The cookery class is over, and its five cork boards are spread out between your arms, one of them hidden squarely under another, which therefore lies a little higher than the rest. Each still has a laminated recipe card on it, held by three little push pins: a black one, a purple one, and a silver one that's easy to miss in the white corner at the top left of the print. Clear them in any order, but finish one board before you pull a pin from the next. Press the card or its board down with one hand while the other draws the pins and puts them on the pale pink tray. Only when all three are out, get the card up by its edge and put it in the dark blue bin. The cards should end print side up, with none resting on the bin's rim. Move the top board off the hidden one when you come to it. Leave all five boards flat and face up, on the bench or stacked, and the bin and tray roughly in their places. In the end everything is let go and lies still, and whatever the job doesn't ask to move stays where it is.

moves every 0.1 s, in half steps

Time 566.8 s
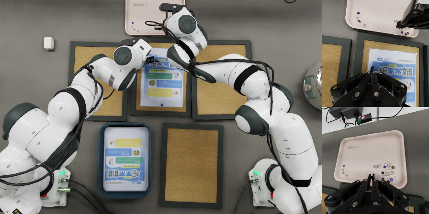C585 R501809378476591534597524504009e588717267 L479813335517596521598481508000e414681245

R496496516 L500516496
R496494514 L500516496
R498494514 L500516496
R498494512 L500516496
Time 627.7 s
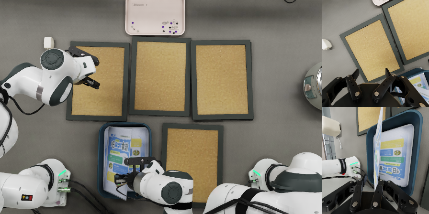C585 R456774200443582500582557500040e585658198 L417776302500600500591500458089e375647210

R518512500
R530524500
R542536500
R552550498
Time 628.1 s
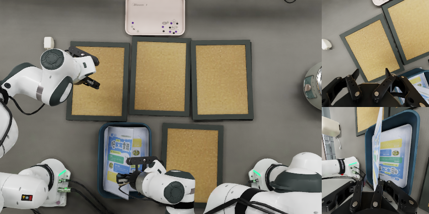C585 R459777201442582500582558500040e585659198 L417776302500600500591500458089e375647210

R556558498
R556564496
R552566496
R546568496
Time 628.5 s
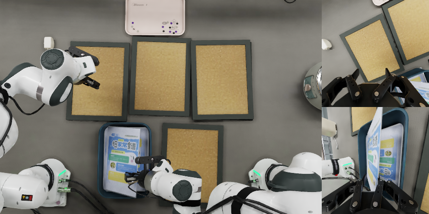C585 R466785201443582501582557500040e584660198 L417776302500600500591500458089e375647210

R542568496
R534562496
R530558496
R526546494
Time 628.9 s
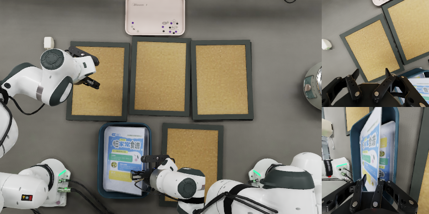C585 R470793201443582501582557500040e580662199 L417776302500600500591500458089e375647210

R524536494
R524518492
R526506492
R530492492
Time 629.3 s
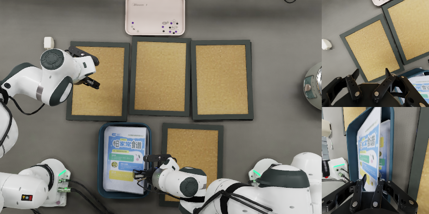C585 R472796201443582502582557500040e578663199 L417776302500600500591500458089e375647210

R534484492
R538472492
R542462492
R542458492
